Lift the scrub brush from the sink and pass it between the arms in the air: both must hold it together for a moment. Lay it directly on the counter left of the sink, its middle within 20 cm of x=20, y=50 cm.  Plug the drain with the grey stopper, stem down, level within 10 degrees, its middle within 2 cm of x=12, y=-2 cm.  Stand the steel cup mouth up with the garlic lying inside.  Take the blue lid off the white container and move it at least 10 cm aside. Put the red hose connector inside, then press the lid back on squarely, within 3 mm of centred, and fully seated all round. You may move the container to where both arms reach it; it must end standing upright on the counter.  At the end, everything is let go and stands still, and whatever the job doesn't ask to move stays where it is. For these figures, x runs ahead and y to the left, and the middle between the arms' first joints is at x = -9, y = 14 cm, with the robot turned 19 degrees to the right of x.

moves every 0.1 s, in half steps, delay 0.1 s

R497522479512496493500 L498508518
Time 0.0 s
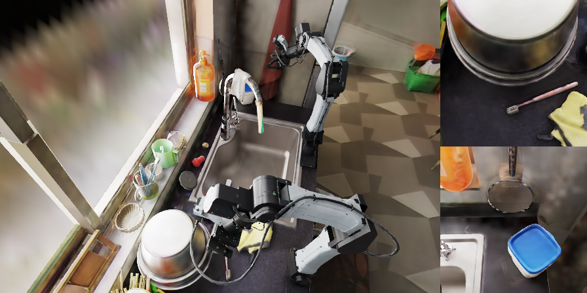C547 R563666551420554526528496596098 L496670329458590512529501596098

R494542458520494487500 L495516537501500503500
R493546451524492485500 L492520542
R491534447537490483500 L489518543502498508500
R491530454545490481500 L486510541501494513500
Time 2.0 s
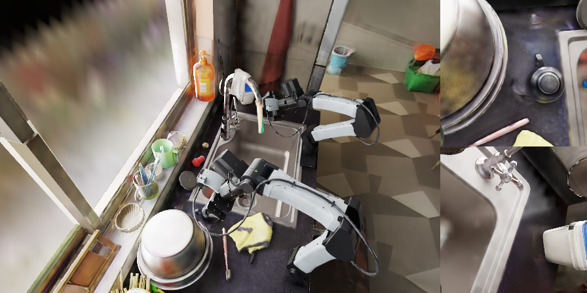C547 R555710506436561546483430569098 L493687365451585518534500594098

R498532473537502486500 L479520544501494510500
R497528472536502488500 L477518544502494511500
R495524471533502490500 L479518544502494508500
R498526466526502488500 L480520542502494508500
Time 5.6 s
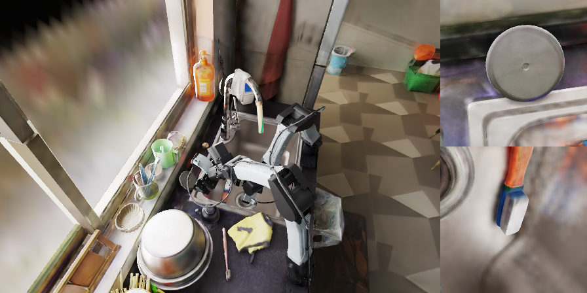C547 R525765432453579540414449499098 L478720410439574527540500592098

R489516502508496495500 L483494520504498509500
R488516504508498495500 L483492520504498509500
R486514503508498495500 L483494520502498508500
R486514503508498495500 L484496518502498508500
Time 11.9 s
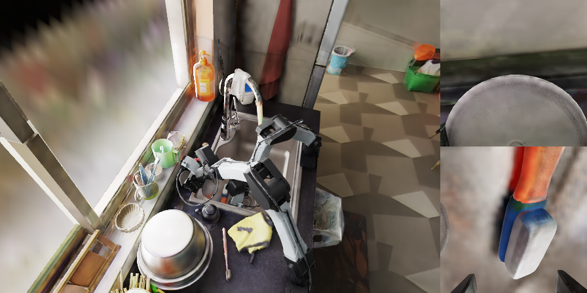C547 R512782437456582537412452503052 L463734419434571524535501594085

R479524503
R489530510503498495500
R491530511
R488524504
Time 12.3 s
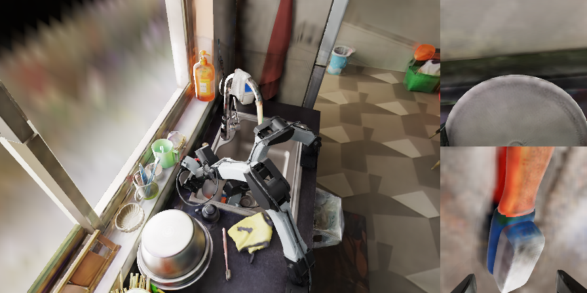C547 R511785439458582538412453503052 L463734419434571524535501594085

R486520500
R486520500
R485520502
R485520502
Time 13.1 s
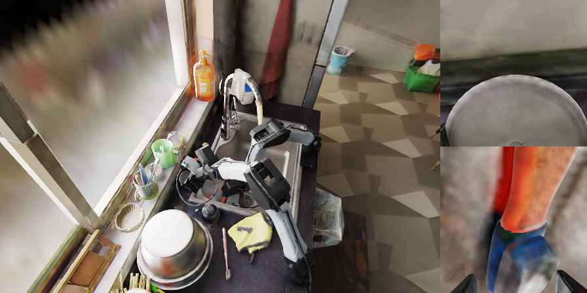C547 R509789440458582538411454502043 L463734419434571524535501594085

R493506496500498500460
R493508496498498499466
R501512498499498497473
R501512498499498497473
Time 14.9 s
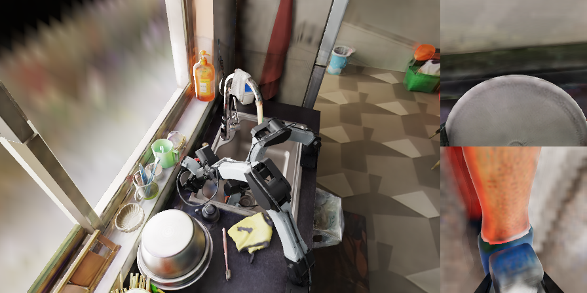C547 R515786442461584537409458501028 L466734418437574523535501594085

R522420483488482511490 L580460508493512488490
R523428486484478514490 L592474511491512485490
R542428494484474511490 L608486509488514481490
R519438488485478512490 L585484504491510485490
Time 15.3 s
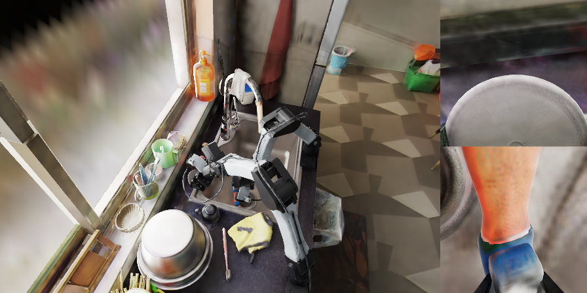C547 R526778443460587527409460494028 L479733420445580524541501591085

R511436486482476517490 L583486503491510485490
R515434488479474518490 L585488504491510485490
R538428500479472515490 L597494505490512482490
R518438495483478515490 L583488503491512487490
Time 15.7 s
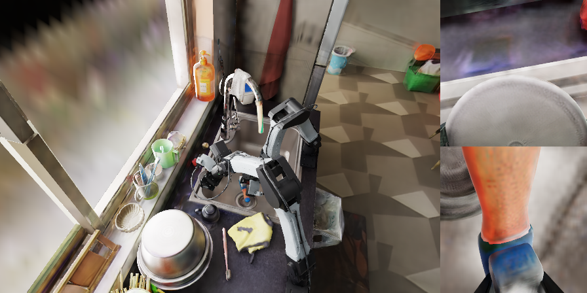C547 R535772444457589515410459487028 L490737421453585523546501589085

R513438491482476517490 L583494508492512486490
R519436493482474517490 L579502506491510485490
R538430503480472516490 L587512508490510482490
R523440498484478514490 L573510504491508487490
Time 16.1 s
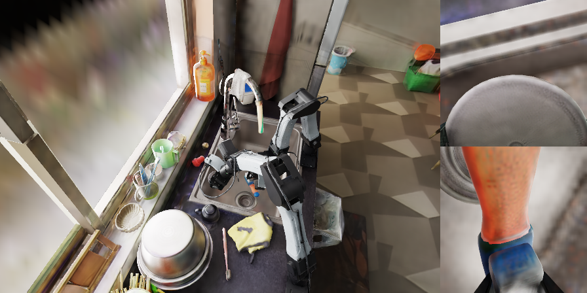C547 R542765446454589504413455481028 L500739424461589524550499587085

R517438496483482515490 L575524505490508486490
R518432502484486514490 L574540502486508484490
R534424514484488514490 L582552505486510481490
R527440510488490511490 L573550501485510483490
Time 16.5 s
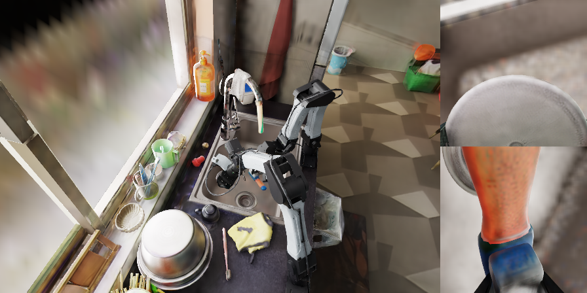C547 R545757447449586495416449480028 L507743426467591524553497585085

R532442513490492508490 L572554498484510485490
R539440517491496504490 L569556499485508486490
R542424527488500507490 L575566501484510485490
R535442520491500504490 L565556499486508489490
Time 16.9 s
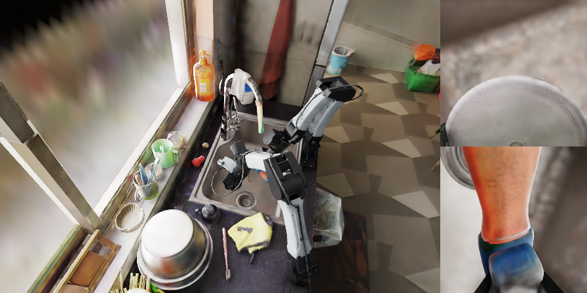C547 R547745451443581489421441483028 L516752427475595521556497583085

R545454519492498497490 L561556501488508490490
R551456521492498495490 L554556504490508494490
R548438526488500500490 L557566508490510494490
R528434515488500507490 L552558504490510494490
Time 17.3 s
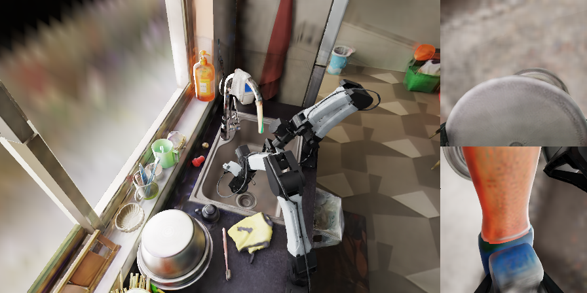C547 R553735456440579486421439490028 L525763428481597517560498580085

R523448505491496504490 L547552504490508496490
R523464498493494500490 L539540506494506498490
R519468500494496501490 L535536508494506498490
R509462501496498507490 L533532507494506498490
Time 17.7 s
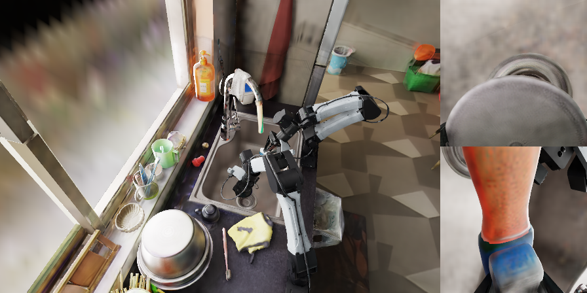C547 R557732458443580484420441492028 L529771429484597515561498579085

R502462501496498510490 L528526504493506500490
R497462501498498511490 L523516508494506501490
R497466501498498511490 L522510510497506501490
R496464500497498512490 L522508510497506501490
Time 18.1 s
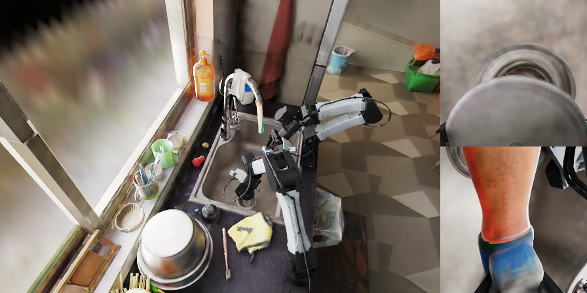C547 R559730458443580483420441492028 L531775429484598514562498578085

R494464501499498513490 L522510507494504501490
R493466500499498513490 L521510504494504501490
R489468498499498513490 L519510503494504501490
R489470498499498513490 L518506502494504501490
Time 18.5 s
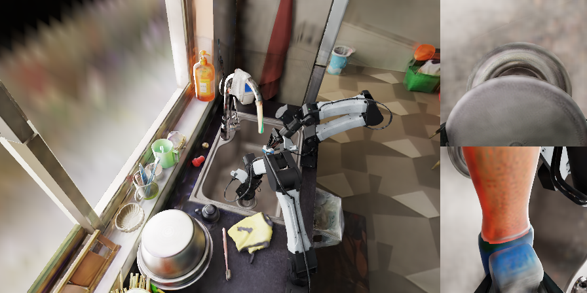C547 R560729458443580482420441493028 L532777430485598515563498578085

R487470499501498513490 L515502502494504501490
R487470499501498513490 L514502500494504501490
R487470499500498514490 L515498502494504501490
R488476500500498512490 L515498502494504501490
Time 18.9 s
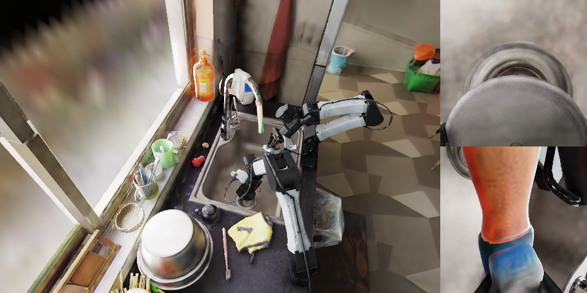C547 R559726458440578481422438493028 L532777430485598515563498578085

R494488498500498507490 L514498500494504501490
R496494500 L514498500494504501490
R497496501 L512500496493504500490
R497496501 L507500493494502501490
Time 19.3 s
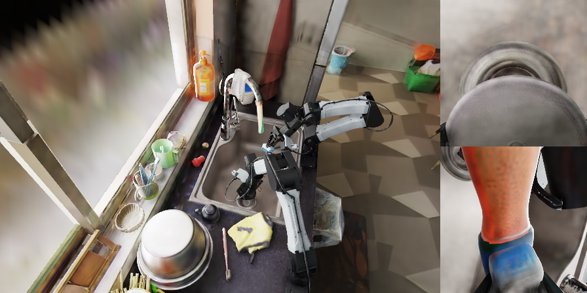C547 R558725458439577481423437492028 L534777431485598515564498577085

R497496501 L501500491
L499502490
L497500493
L498500496
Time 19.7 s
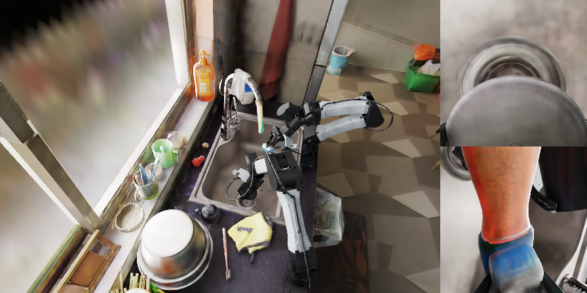C547 R558725458439577481423437492028 L535777430485598513564499576085

L498500496
hold
hold
hold
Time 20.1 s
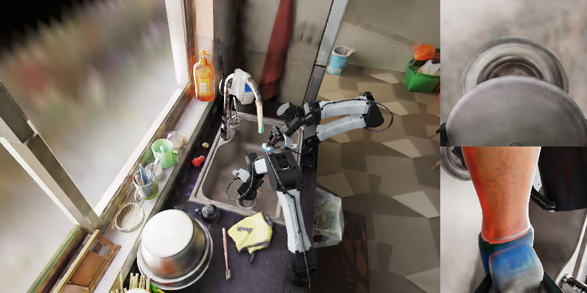C547 R558725458439577481423437492028 L534777430485598513564500577085

hold
hold
hold
hold
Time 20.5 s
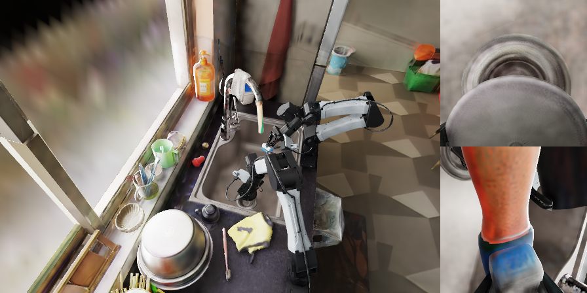C547 R558725458439577481423436492028 L534777429485598512564501577085

L500498504
L500498504
L496526510
L493550515
L491552513
L491556513
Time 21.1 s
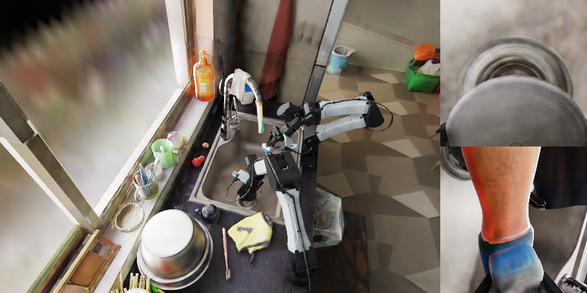C547 R558725458438577481423436492028 L534783430485598512564501577085

L491544518
L488536526
L490534522
L493532515
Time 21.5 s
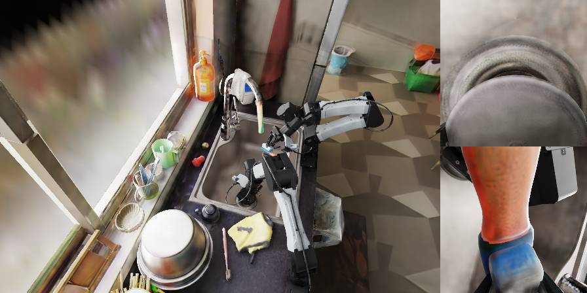C547 R558725458438577481423436492028 L534790430485598512564501577085

L494528513
L494522513
L494514513
L493512515
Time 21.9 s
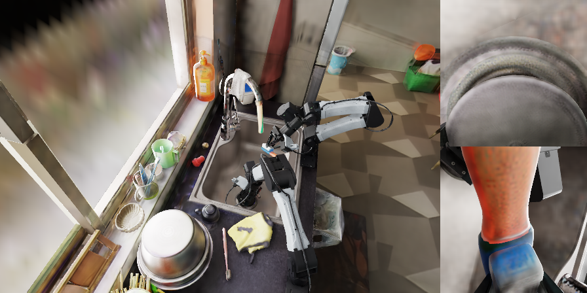C547 R558725458438577481423436492028 L534793431485598512564501577085

L492514512
L494518510
L496520507
L496516507
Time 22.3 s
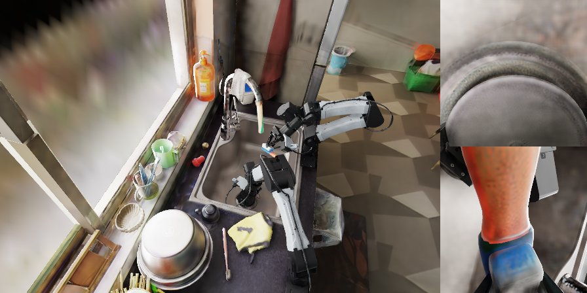C547 R558725458438577481423436492028 L534795431485598512564500577085

L495510508
L496508507500500500514
L496508507500500500510
L496508507500500500508
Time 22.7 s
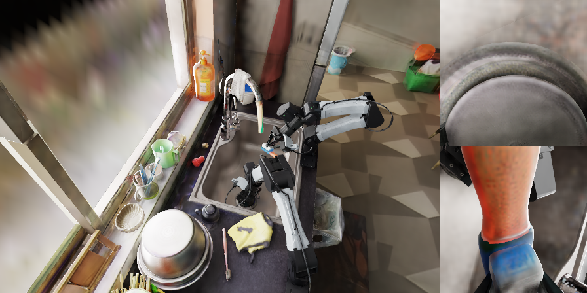C547 R558725458438577481423436492028 L534795432484598513565500576095

L498512499
L498512499
L499512497
L499512497
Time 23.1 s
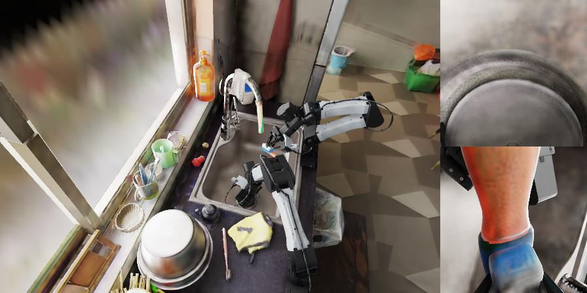C547 R558725458438577481423436492028 L534795432484598513565500576094

L499512497
L499512497
L498512499
L499512497
L499512497
L499512497
L499512497
L499512497
L499482497
L499454494501498498500
L500426486502496494500
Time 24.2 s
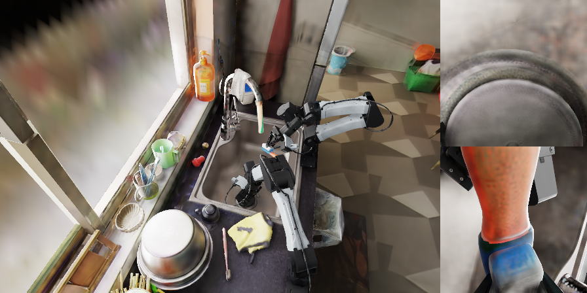C547 R558725458438577481423436492028 L534795432484598512565501576094

L500396481505494492500
L498388489509494489500
L495382492513490487500
L497384486515488484500
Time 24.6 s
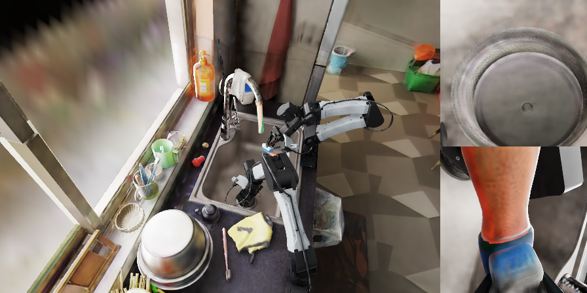C547 R558725458438577481423436492028 L533784429487598514563498578094

L502388471512488481500
L504410479511490483500
R498496485497498505490 L505408482511490483500
R497490467493496507490 L508406477512488481500
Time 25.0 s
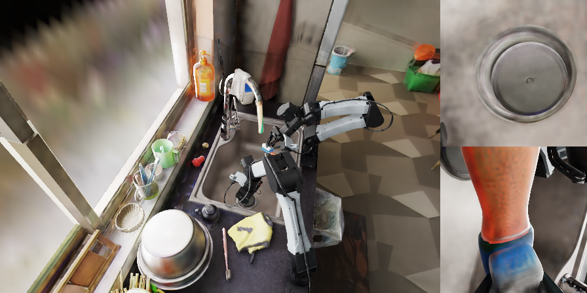C547 R558725458438576481424436492028 L533772425492598517559491580094

R495486456491494511490 L509394463513488480500
R497494467491498506490 L507406474512490484500
R497498472491502506490 L508404477514490483461
R498500470491502506490 L515406472512490481461
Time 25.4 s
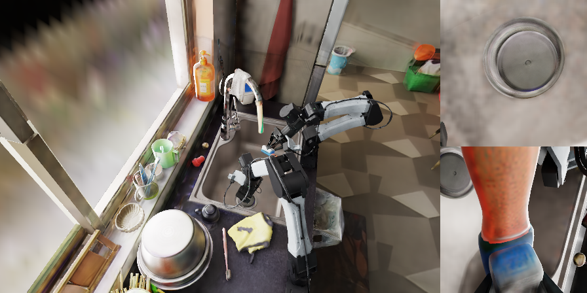C547 R557721452435571474428431491028 L532760421497598521554484583076

R497498460489498510490 L520400458511490479480
R498506473492502505490 L516412467509492482500
R494506475491504506490 L522410469511492483500
R495502471491504506490 L529414462509494482500
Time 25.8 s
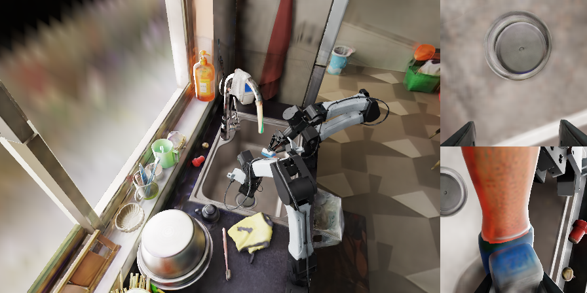C547 R557719445433566467433427491028 L533749416502597525549477584055

R493500462489502510490 L536406452508494479500
R493500474492504509490 L526416462509494482500
R491498477492504509490 L528416463511494483500
R488496474491504511490 L535420456509494482500
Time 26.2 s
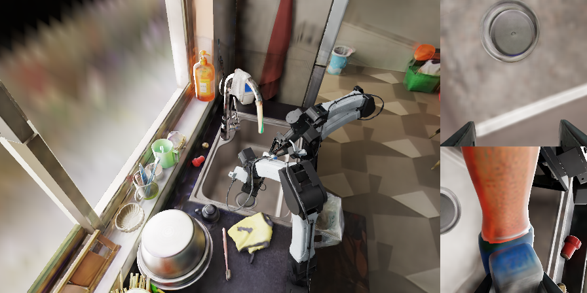C547 R557717439431562462436424492028 L536738412507595530546471584055

R490492463490500512490 L542412446508494479500
R491498473491502511490 L534422458508494484500
R491496473491504511490 L534420458509494482500
R492494471491504511490 L537422453507496481500
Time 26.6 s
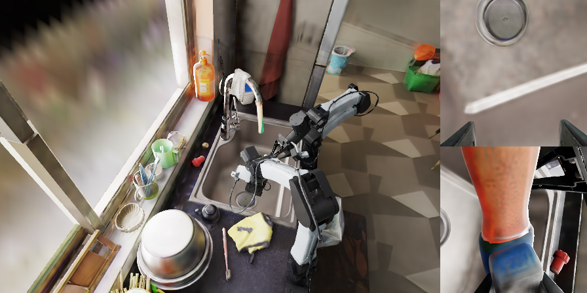C547 R557714432430555455442419493028 L540727406512593534541465584055

R493488462490500512490 L542414446507494478500
R493492474491504511490 L536426454506496483500
R492490476491504511490 L539424454507496481500
R494488472490504512490 L539420454507496481500
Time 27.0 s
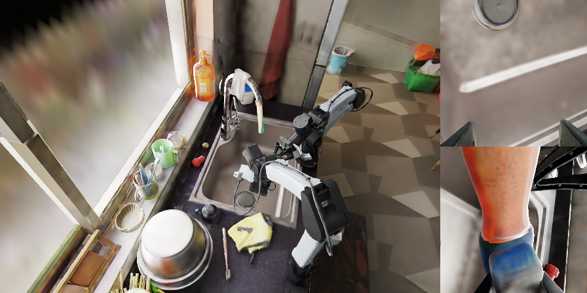C547 R558712426429549450446416494028 L544718400517592536537461584055

R496482465489502514490 L539408449510494480500
R496488473491504511490 L535416460512496484500
R494484475490504512490 L539412465512496484500
R494482472489504514490 L546412465512496484500
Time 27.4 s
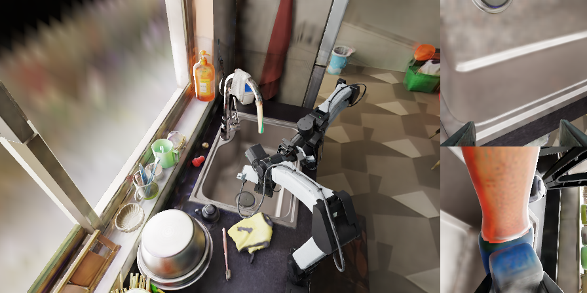C547 R559709421429544446450414495028 L547709395520590539534456583055

R498478463488500516490 L551402461512494484500
R496484473490502512490 L544420469513496487500
R494482475489504514490 L554422475512494489500
R497478472488502516490 L565430480511494490500
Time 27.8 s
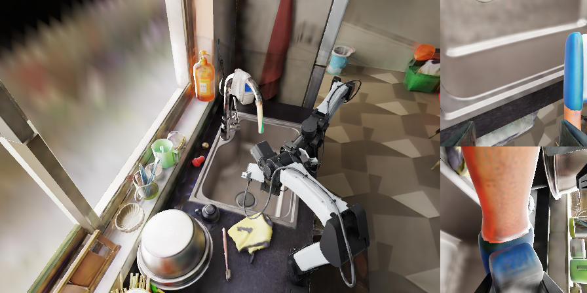C547 R560705414429537441456410496028 L553698391523587543529452583055

R499476464486500515490 L575424483512494493500
R497480475488502511490 L557430484512494496500
R493480481488504511490 L544440487510492499500
R494480484488504511490 L538454489507490500500
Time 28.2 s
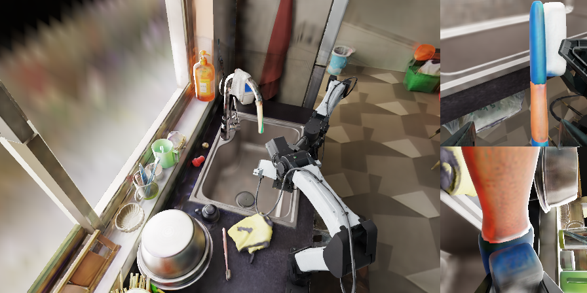C547 R560703409429533438460408498028 L561691391524585547528448581055

R496482483489504510490 L539460491507492500500
R497486486492504509490 L534458491509492501500
R498486489492504509490 L524458492509492501500
R495488492492504509490 L519460493509492501500
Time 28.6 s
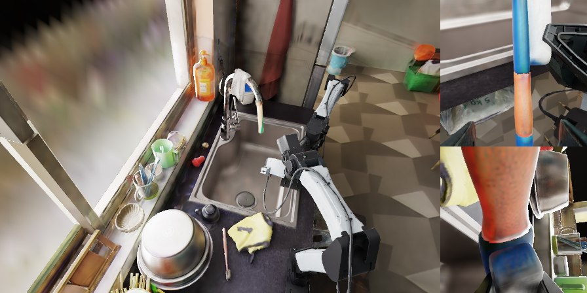C547 R561701406429529436462407499028 L566688391523585547527448581055

R496488495493504507490 L517464492509494501500
R496490495493504507490 L516466489509494501500
R499492494496504507490 L518464490509496501500
R499492494496504507490 L515464491509496501500
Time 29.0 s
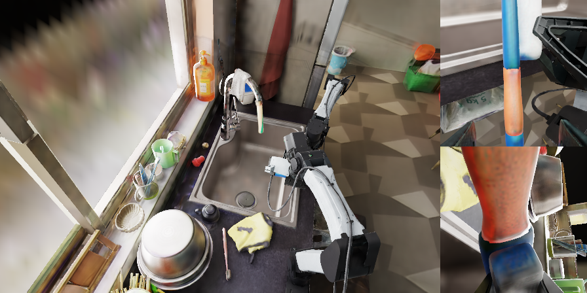C547 R561700405429527435464407501028 L569686391521585548526448582055

R497494498496504507490 L511466490509496501500
R494494501494506506490 L506472490509496501500
R496496502495506504490 L505476489509498501500
R495498504498506503490 L505476489510500499500
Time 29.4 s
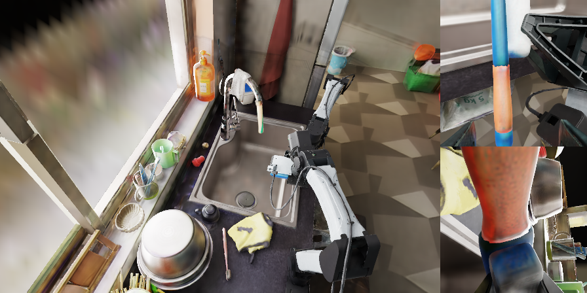C547 R561700404429526435465406501028 L570686391520586548525448582055

R497498505498504503490 L505476489510500499500
R497500505 L505476489508500498500
R498504503 L505480492507500500500
R499504502 L503488495
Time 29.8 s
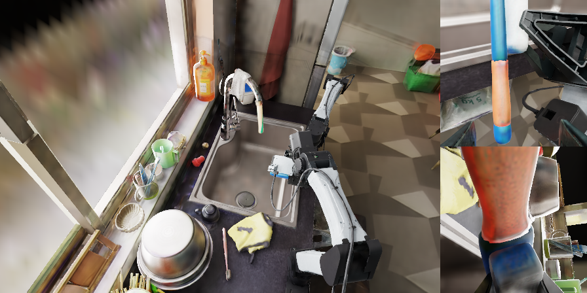C547 R560700405428525436466406502028 L570683390519584551525445580055

L504494498
hold
hold
hold
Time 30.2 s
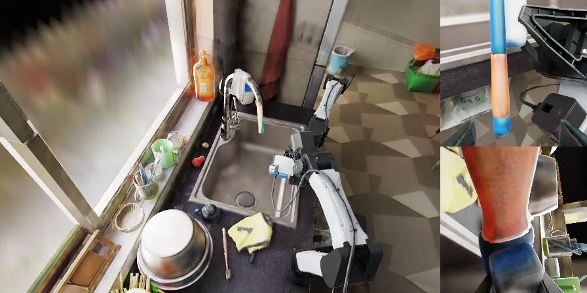C547 R560700405427524436466406502028 L570683390520584551525445580055

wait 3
L501524503
L503546507
L504564509
L504566517
L500542519
L499530523
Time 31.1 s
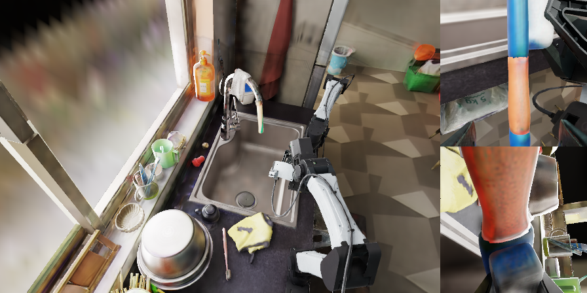C547 R560700405427524436466406502028 L571692390521584550525446581055

L499528523
L500528519
L498530518
L497528519
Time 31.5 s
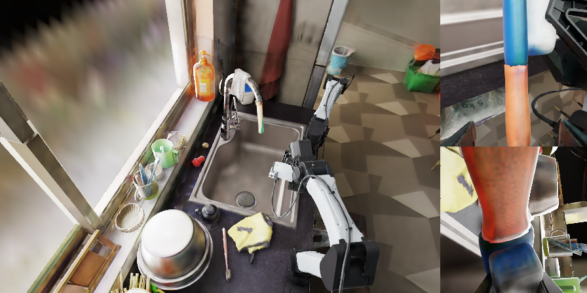C547 R560700405427524436466406502028 L572694392521583552525444579055

L498532518
L498534518
L499536516
L498536518
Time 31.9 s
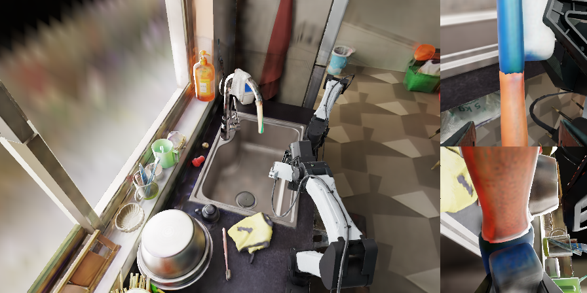C547 R560700405427524436466406502028 L573696394521583552525444579055

L498534515
L495528511
L495522508
L496520507497498501460
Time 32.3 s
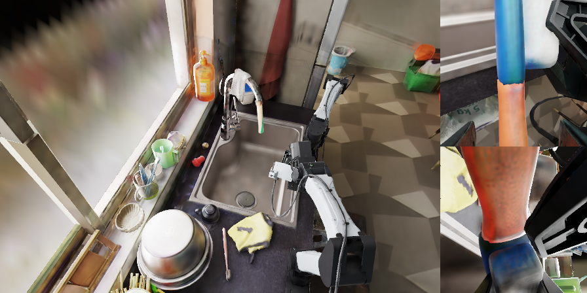C547 R560700405427524436466406502028 L573697395521583552525444579046

L495522504496498500460
L495522504496498500464
L496514507499498502483
R501494498 L498508506500500500484
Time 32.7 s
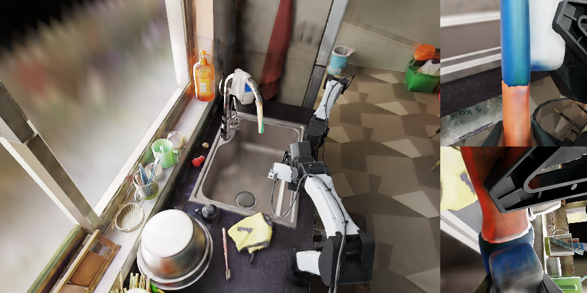C547 R560701405427526436466406501028 L573699395521584551525445580017

R501492498 L497506505500500500484
R499490497 L497504505500498500484
R499490497 L500502504
R499488497493500503490
